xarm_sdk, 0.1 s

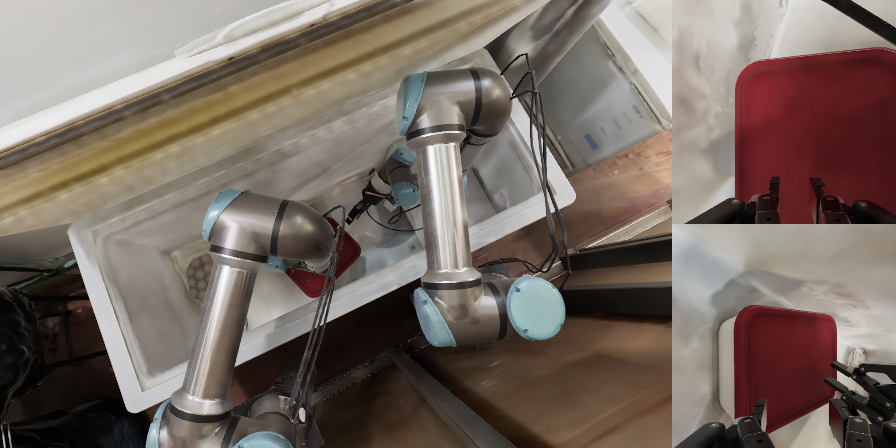R 407 -152 247, -19 68 -71, -19 68 71, 55. L 365 25 179, -38 -13 -92, 88 24 -40, 28. Camera 201 27 1551, 16 -9 -98, -48 -88 0
right.set_servo_cartesian([406.6, -152.4, 246.5, 135.0, -0.1, -164.2])
right.set_gripper_position(538)
left.set_servo_cartesian([364.7, 24.8, 178.6, -156.4, 1.4, 106.0])
left.set_gripper_position(267)

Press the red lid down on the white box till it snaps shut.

right.set_servo_cartesian([406.7, -152.4, 246.6, 135.0, -0.1, -164.2])
right.set_gripper_position(536)
left.set_servo_cartesian([380.7, 52.3, 257.4, -156.3, 1.4, 105.9])
left.set_gripper_position(666)
